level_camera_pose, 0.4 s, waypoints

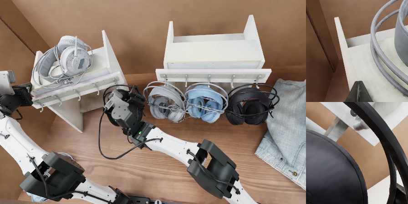R -198 578 442, -11 9 99, 75 -65 14, 68. L -559 437 419, 0 31 95, 100 7 -2, 0. Camera 859, -14 82 55, 99 17 0
R451644360489509599575435514068 L360609355500531595600507498000

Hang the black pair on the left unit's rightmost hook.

R451645360489511599573434515090 L360614356504535594600500496000
